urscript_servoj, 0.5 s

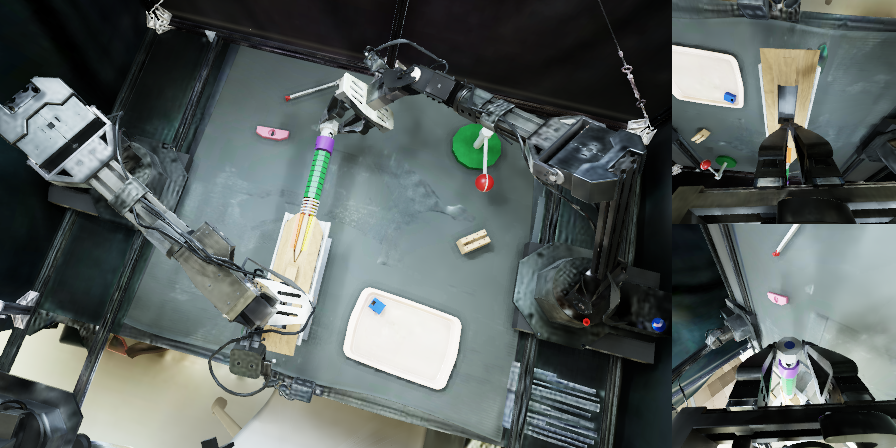R joints -34 31 -6 55 44 17, 208 83 114, -22 70 -68, 1 -69 -72, 35. L joints -27 15 -3 7 78 55, -162 75 159, 10 -6 -99, -10 99 -7, 0. Camera -204 -40 936, 24 7 -97, 26 -97 0
servoj([-0.5911, 0.5389, -0.0995, 0.9622, 0.7691, 0.2958]) # right
rq_move(111) # right
servoj([-0.4633, 0.2559, -0.0526, 0.1173, 1.3551, 0.9614]) # left
rq_move(255) # left

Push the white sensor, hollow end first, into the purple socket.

rq_move(255) # right
servoj([-0.4645, 0.2440, -0.0006, 0.1310, 1.2644, 0.9484]) # left
